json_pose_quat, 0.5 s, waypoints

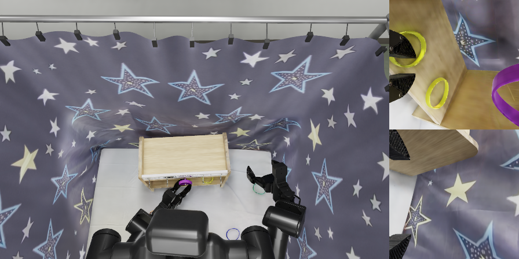R 362 -339 336, 77 21 -61, 24 -97 -3, 105. L 317 -5 127, 69 -57 -45, -63 -78 1, 24. Camera 65 -43 1498, 37 -1 -93, -2 -100 0
{"right": {"position": [0.362, -0.339, 0.336], "rotation": [0.069, -0.891, -0.100, -0.437], "gripper": 0.105}, "left": {"position": [0.317, -0.005, 0.127], "rotation": [0.182, 0.802, -0.281, 0.494], "gripper": 0.024}}

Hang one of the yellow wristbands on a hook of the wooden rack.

{"left": {"position": [0.318, -0.007, 0.125], "rotation": [0.182, 0.801, -0.283, 0.495], "gripper": 0.000}}
